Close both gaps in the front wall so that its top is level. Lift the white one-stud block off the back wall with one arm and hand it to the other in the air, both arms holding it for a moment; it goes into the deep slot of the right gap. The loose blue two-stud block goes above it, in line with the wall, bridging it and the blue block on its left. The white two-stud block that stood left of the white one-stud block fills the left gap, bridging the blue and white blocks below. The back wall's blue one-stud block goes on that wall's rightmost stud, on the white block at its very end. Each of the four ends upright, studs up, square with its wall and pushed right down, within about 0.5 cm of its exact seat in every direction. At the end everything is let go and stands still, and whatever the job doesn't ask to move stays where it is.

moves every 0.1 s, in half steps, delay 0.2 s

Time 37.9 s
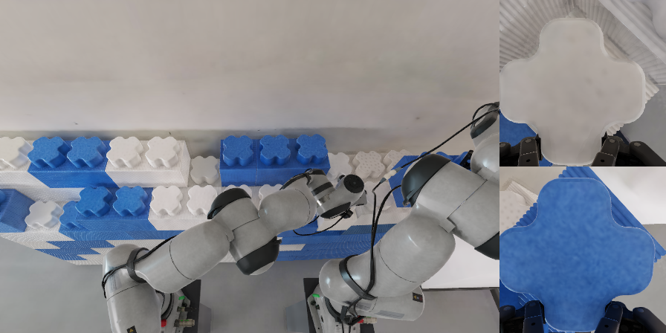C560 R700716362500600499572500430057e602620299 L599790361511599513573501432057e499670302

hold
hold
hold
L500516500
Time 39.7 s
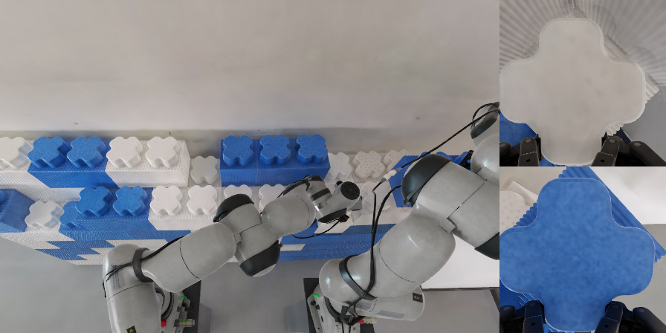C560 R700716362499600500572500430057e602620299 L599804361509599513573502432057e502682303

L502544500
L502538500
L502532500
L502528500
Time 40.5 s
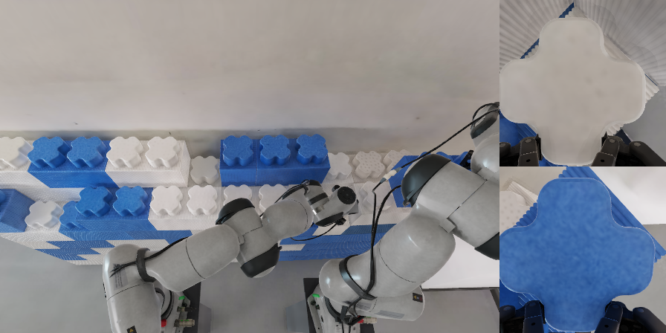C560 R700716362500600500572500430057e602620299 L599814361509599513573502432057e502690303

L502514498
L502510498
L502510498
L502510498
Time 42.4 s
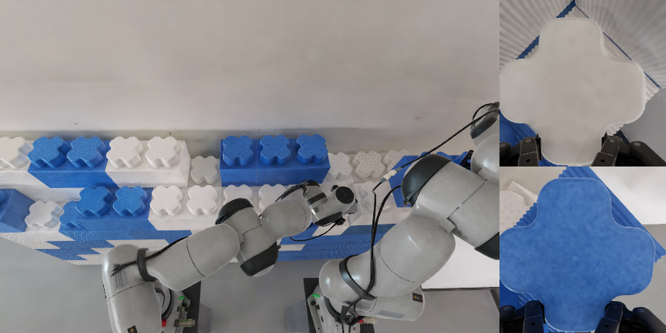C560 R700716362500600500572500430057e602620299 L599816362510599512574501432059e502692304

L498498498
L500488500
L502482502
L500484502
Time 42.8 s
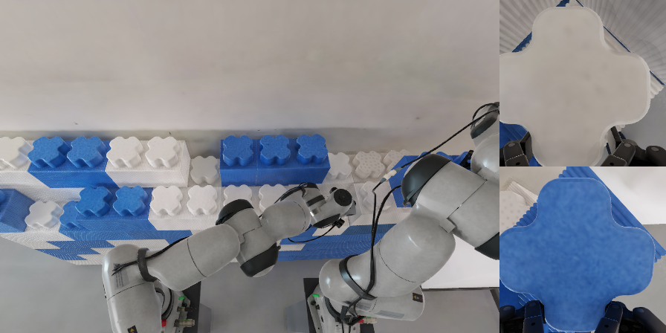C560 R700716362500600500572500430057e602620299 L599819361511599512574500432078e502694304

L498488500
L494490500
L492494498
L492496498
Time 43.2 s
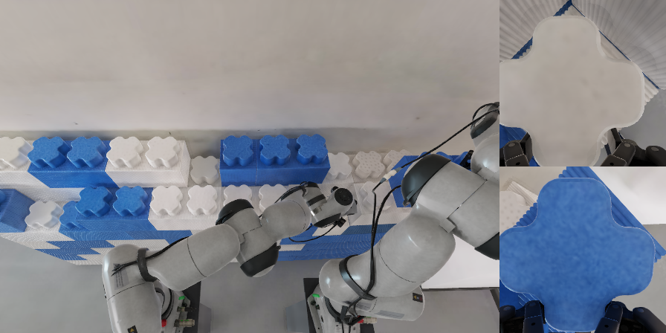C560 R700716362500600500572500430057e602620299 L600817362512599513574500432078e502694304

L490474495
L488450491
L485422487
L479402483
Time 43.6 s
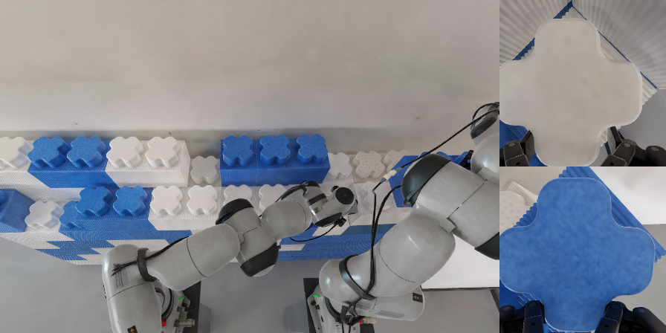C560 R700716362500600500572500430057e602620299 L600815362511599512574500432078e502691304

L465374476
L452356469502502502500
L440340465
L432332460
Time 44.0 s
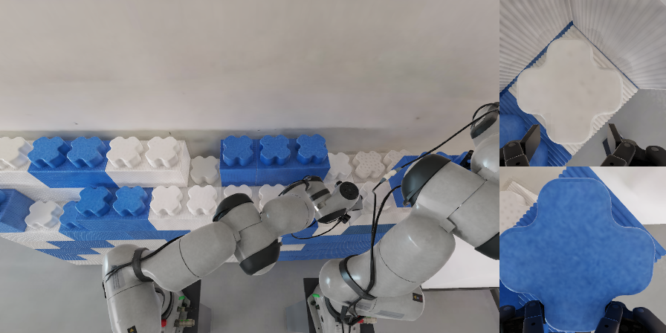C560 R700716362500600500572500430057e602620299 L600801361512598513574500432078e500679303

L426328460
L422330460
L412338467502500500500
L401344475
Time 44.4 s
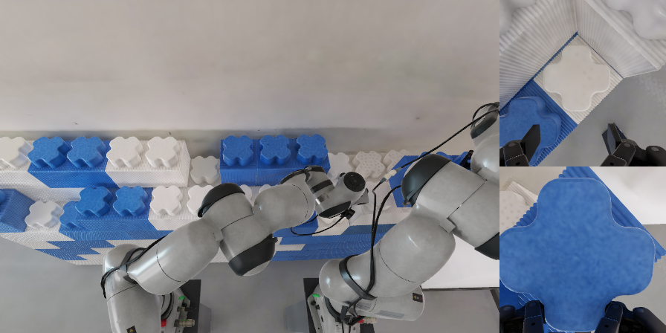C560 R700716362500600500572500430057e602620299 L595776357512598513573500432078e494656299

L378364488
L358380497504502498500
L339406510
L329424519504506496500
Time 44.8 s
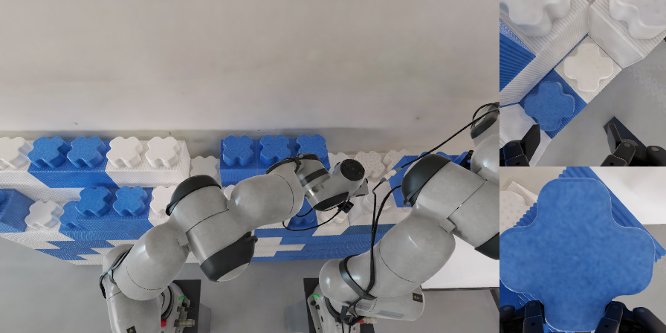C560 R700716362500600500572500430057e602620299 L583752355512598514574501433078e480636293

L326436527504506494500
L328440529506506492500
R468498498 L332442529506506492500
R436498497500500502490 L336438528507508490500
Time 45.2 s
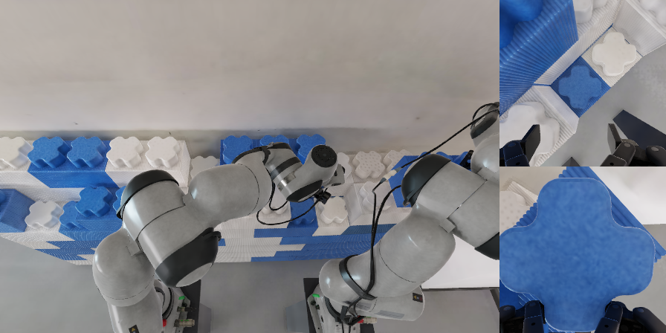C560 R700716362500600500572500430057e602620298 L558740359511598515575501434078e463622289

R386496494 L338436528507508490500
R348490492504502506490 L340434530507508490500
R320488491506502508490 L342434530509506490500
R306486486506502508490 L344434530509506490500
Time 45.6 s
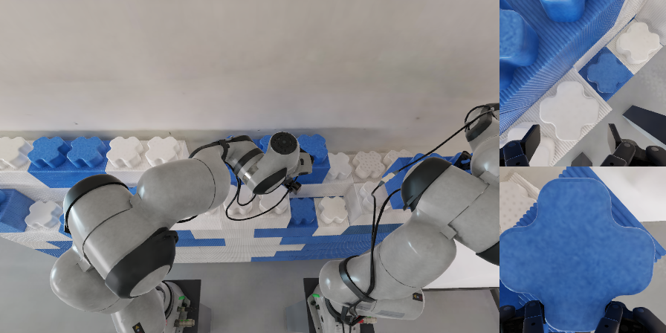C560 R693717362499600498573499431057e600618294 L532732365513598516574501433078e445615283

R307486480506504508490 L342434530509506490500
R309488478506504508490 L342434530509508490500
R313490478506504508490 L338438530506508492500
R317492477504504508490 L338440530506508492500
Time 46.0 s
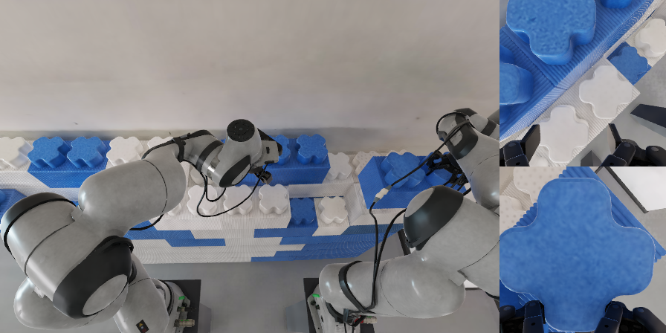C560 R666715361496600498573502432057e594613276 L508723371516597518574500433078e429612274

R319494477502504506490 L338444530508506494500
R321494477502504506490 L340448532508506494500
R323492475500504508490 L340456532508506494500
R323492475500504508490 L340462532508506494500
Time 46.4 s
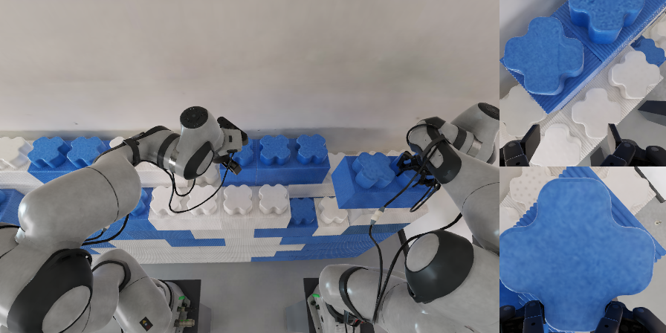C560 R638715360492600500574505433057e589613259 L482716376518596519574500433078e416613265

R333502481499506510490 L338470532508506494500
R338514490499506512490 L336478532508506494500
R382534506499506512490 L336488532508506494500
R423552522501508512490 L336496532508506496500
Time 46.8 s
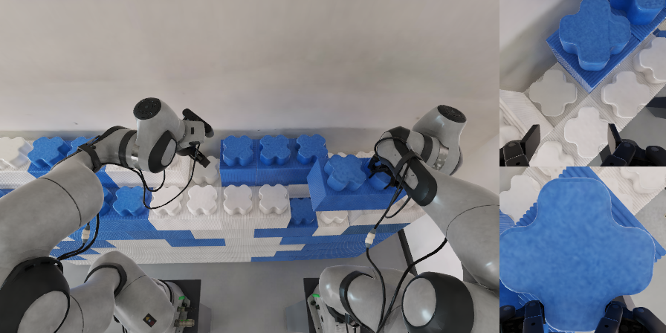C560 R613715358492600499575505434057e586615248 L456713381520596521574499432078e408615258

R461542524501508510490 L336502534508506496500
R479528519499510510490 L336504538508506498500
R485512515497510510490 L344514544508506498500
R487502515497510510490 L349526550508504500500
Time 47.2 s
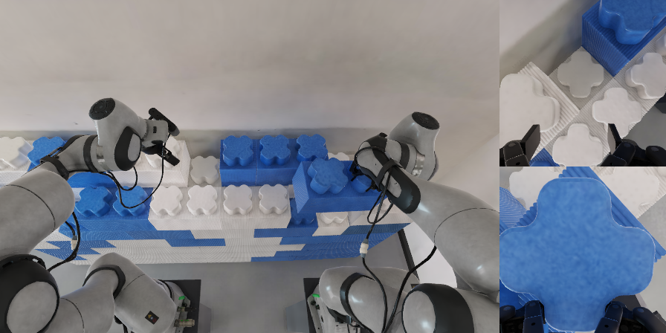C560 R603721358491600500575507435057e586615246 L431716384523595522573498432078e403616256

R487498515499510510490 L381542552506504502500
R487498515499510510490 L413550560506502504500
R491498514500508508490 L453536558506502506500
R497498512498504506490 L473516553504502508500
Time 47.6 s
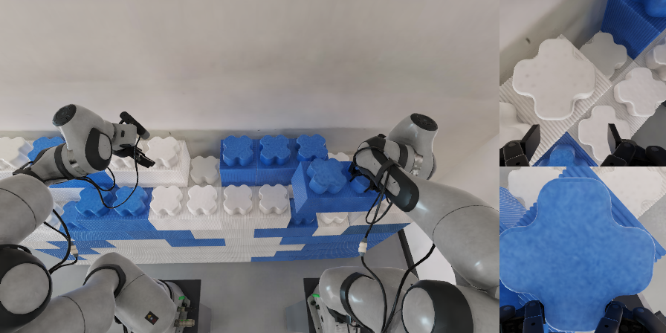C560 R602722359490599500574508433057e586615247 L409721385526594523572496431078e400617258

R499498510 L484498547506502506500
R500498506 L486488545506502504500
L484484539508500504500
L484484537508500502500
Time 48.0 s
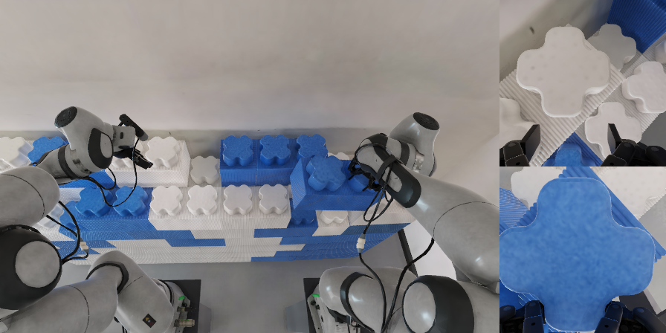C560 R601722360487599501572510431057e586614249 L407726387525594521572496430078e402616264

R498498494 L486488529506500502500
R498496494 L491496520
R498496494 L495500512
R498496494 L500502504
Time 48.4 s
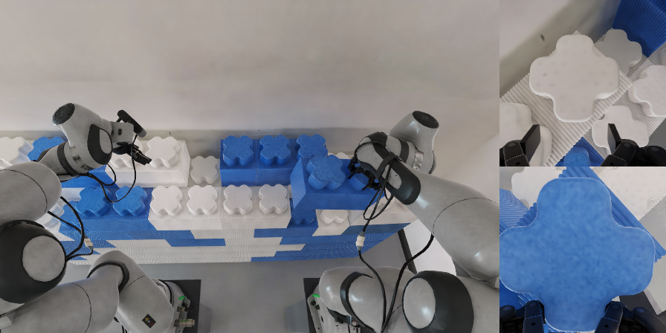C560 R601722361487599500572510431057e587614250 L405724391525594524572499430078e403616266

R500496496
R500498496
hold
hold
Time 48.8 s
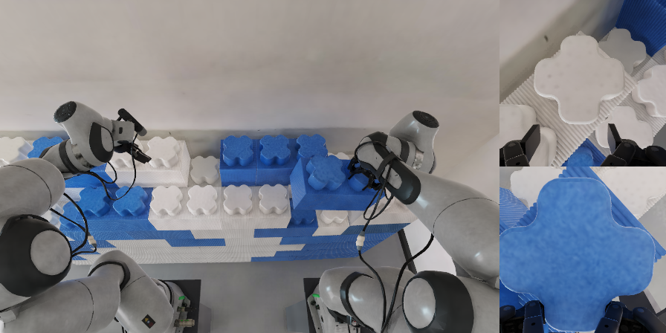C560 R601722361487599499572509431057e587614250 L404725392524594524572500430078e404615268

hold
hold
hold
hold
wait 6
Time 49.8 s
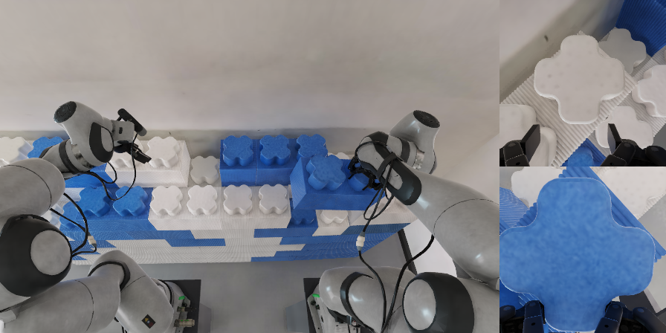C560 R601722360487599500572509431057e587614250 L404725392524594524572500430078e404615268

R500522500 L508518502
R500542502 L514540507
R500562506 L519564513
R501576514 L523582519
R501578516 L517590523498502508500
R501572518 L511590527497502514500
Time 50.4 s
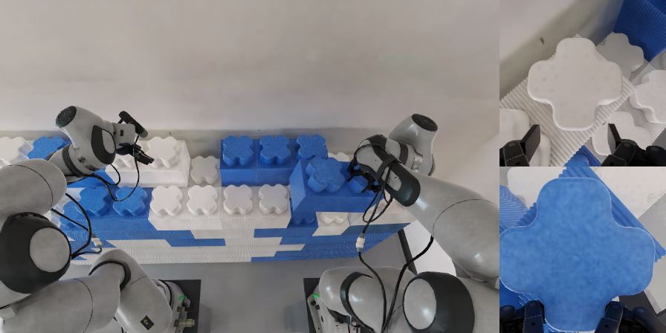C560 R601725359486599500572510432057e587614251 L407728392528592526572497431078e404615270

R501564516 L497564522497502516500
R499558516 L485540517497500518500
R499552516 L479518513497500516500
R499546514 L479506513499500512500
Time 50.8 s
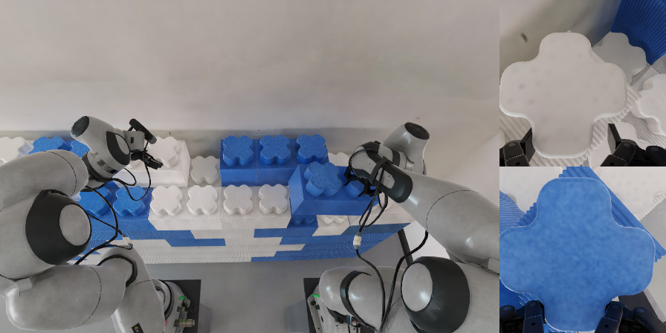C560 R601734360487599499572509431057e587613255 L412739394530592525572496430078e409615279

R501542514 L479500513499502510500
R505538514 L483498513501502510500
R513536515 L487500511500502508500
R519534513 L492502508500500508500
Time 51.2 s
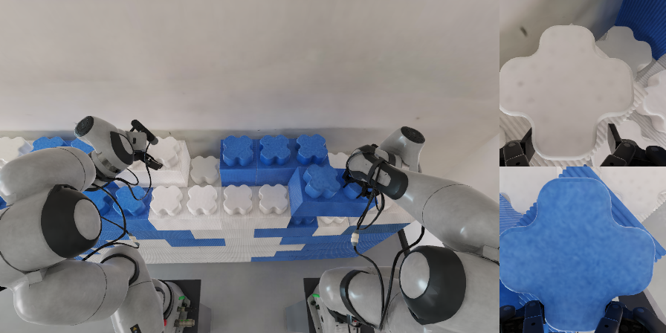C560 R601739360487599499572509431057e587612259 L411741394527593525572498430078e412614282

R521534513 L496504504498500506500
R521536513 L498504500
R513538513
R509542512
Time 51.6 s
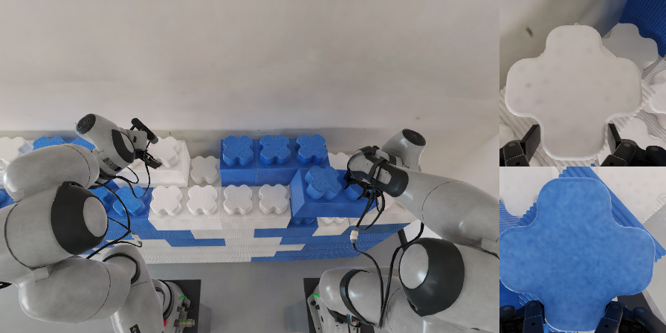C560 R603741360486599499572509432057e588612262 L409741396524594525571500430078e414614283

R505546512
R505548512 L504498498
R499548510500502494490 L504498498
R497546510500502492490 L504498498
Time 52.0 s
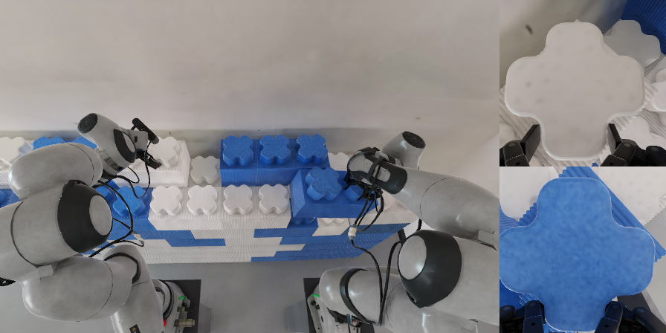C560 R604744360486599499573510432057e588612265 L409741396523594524571501430078e416614284

R492542508501502488490 L504498498
R488538507501502486490 L504498498
R484534507501502484490 L504498498
R486532505499500482490 L504498498
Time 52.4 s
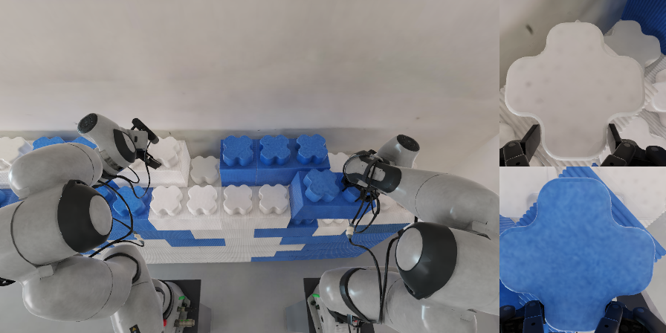C560 R603748361487599500573509432057e588612268 L409741396523594524572501430078e416614284

R490528505499500484490 L504498498
R490528503499500484490 L504498498
R490530503501500486490 L504498498
R490530503501500486490 L504498498
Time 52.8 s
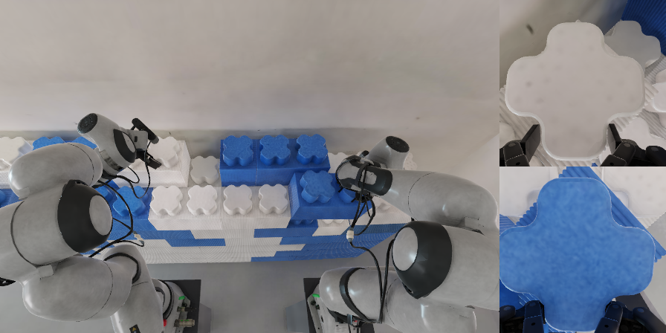C560 R600751361492600500573506431057e587612269 L409741396523594524572501430078e416614284

R490530503501500486490 L504498498
R492526504501500488490
R496522504501498490490
R498520504500498492490
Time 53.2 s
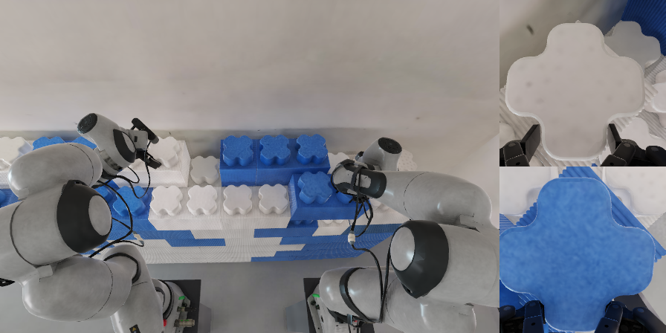C560 R599752361495600500572503431057e586612270 L409741396523594524572500430078e416614284

R500518502500498492490
R500518502500500492490
R500518502500500492490
R500516502
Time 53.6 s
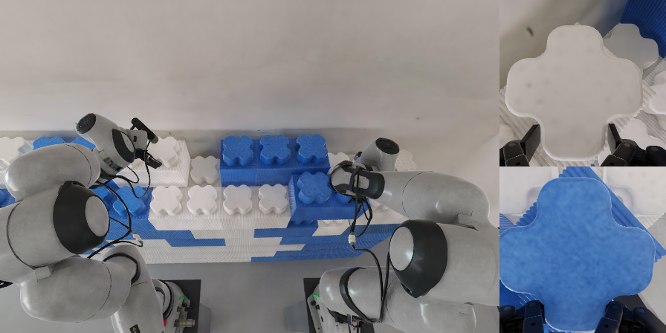C560 R599753361497600500573503431057e586612270 L410741396524594525572500430078e415614283

R502512502
R504506502
R504500502
R504496502
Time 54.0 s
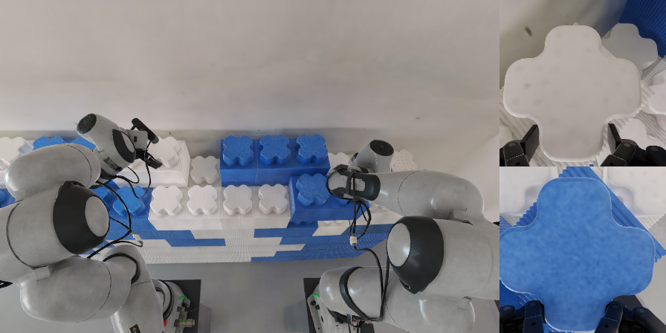C560 R598755361499600500573501431057e586612272 L410741396524594524572499430078e415614283

R502496502
R502496502
R502496502
R502496502
R502496502
R502496502
R502496502
R502496502
R502496500
hold
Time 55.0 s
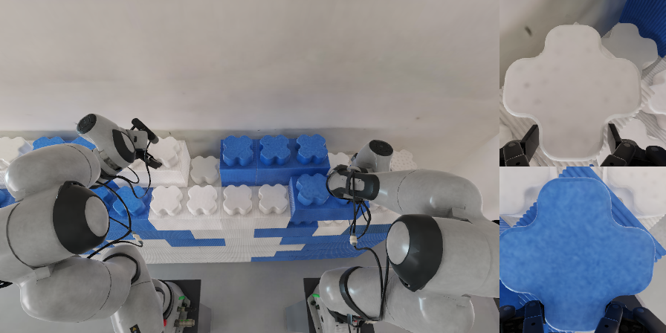C560 R598755361500600500573500431057e586612273 L410741396524594524572499430078e415614283

hold
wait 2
R498514498 L498500502500500500460
R498530498 L498500502500500500460
R498542498498498502490 L498476502500500500460
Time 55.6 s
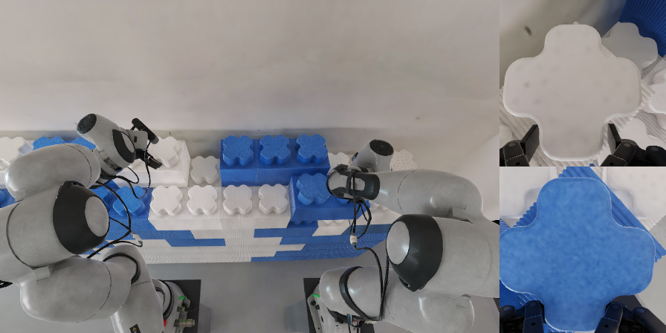C560 R599755362500600501572501431057e586612273 L410741396524594524572500430078e415614283

R496554498 L498450502500500500460
R496556498 L500422502500498500460
R494554498 L500398504502498496460
R494548498 L498382502502498492460
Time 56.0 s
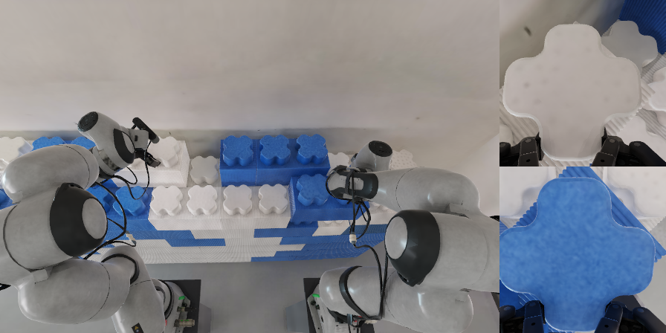C560 R599758362500600500573500431057e585612276 L410739395522595523571501430057e413614281

R494544498 L496376500502498492490
R494542500 L500384468502498492490
R494542500 L505394434502498494490
R494544500 L512420386
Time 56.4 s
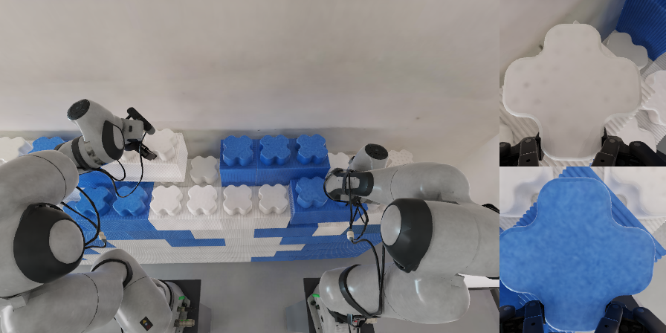C560 R599762362501600499573499432057e585612281 L409725395522595524571501430057e407615270

R494546498 L518444351500498494490
R494558500 L521462323502498494490
R494568500 L526472311502498492490
R494572498 L528474309504498492490
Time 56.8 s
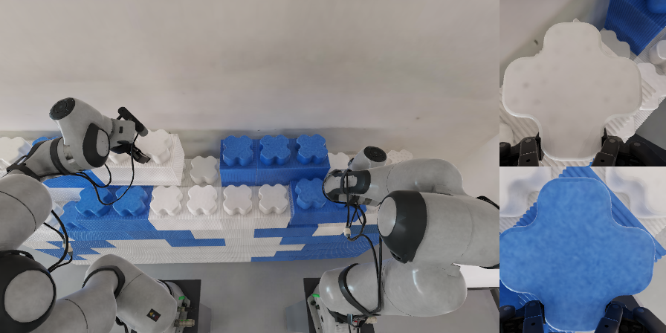C560 R599766362500600500573499432057e585613285 L408715381521595523571501430057e402619251

R496570498 L528474311504498492490
R498564498 L482478345504498496490
R498554500 L438482379
R498540502 L391488430504500500490
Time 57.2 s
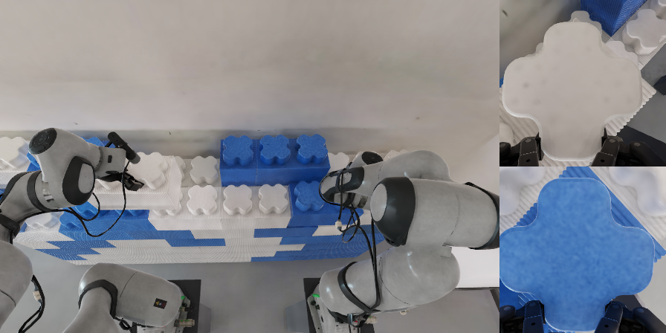C560 R599773361499600500573500431057e584615293 L408712355522595522571500430057e403631222

R498528502 L363496471
R500520502 L350504496500502500490
R500516500 L339506510496504502490
R500514500 L329506515492502504490
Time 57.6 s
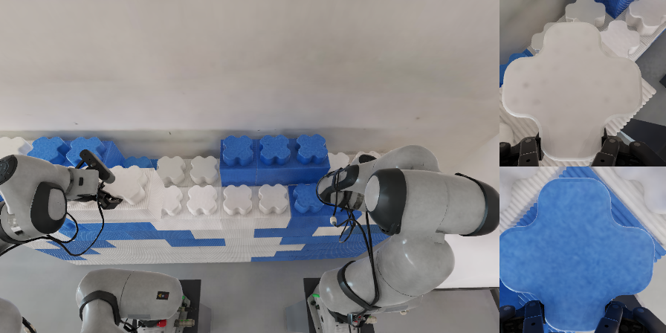C560 R598777361500600499573500432057e584617298 L392710342520594527572505431057e408642208

R500514500 L325508523490502505490
R500514500 L320508527490502507490
R500512500 L318508531489502509490
R498508500 L318508531489502509490
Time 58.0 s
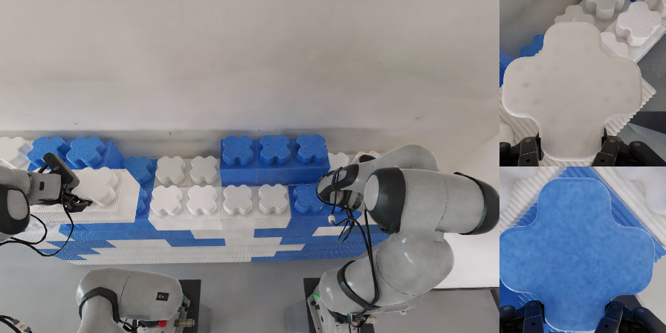C560 R599778361499600500573501432057e584617299 L367711342519594529572506431057e404639213

R498504500 L316506529489502509490
R498504500 L314504526489502509490
L312500524491502510490
L318500529491502510490
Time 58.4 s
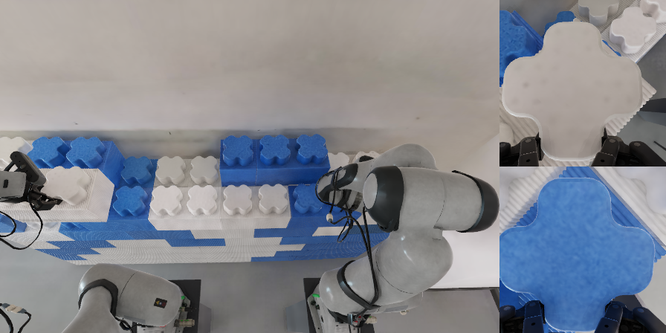C560 R599778361499600500573501432057e584617300 L342713343517595528572508431057e395633224

L324500531493500510490
L350510540494500508490
L371520549494502508490
L403526555494502506490
